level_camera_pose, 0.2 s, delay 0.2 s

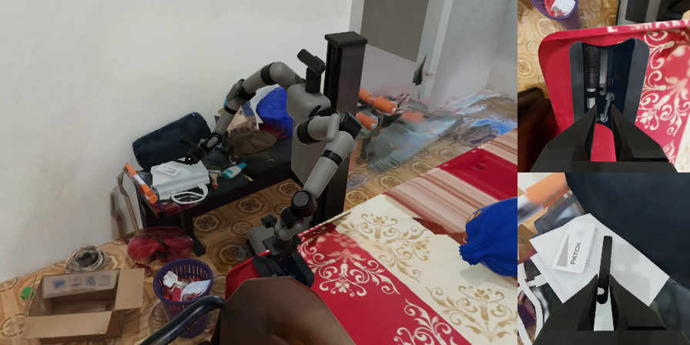R -368 1283 1974, -68 70 21, 30 1 95, 17. L 76 1066 1073, 2 98 22, 88 -12 46, 24. Camera 1386, 0 56 83, 100 0 0
R408821744432570521530501595017 L519766518502598522588488546024

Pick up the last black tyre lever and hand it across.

R408818744431569523532500595000 L519761519503597523589487545023
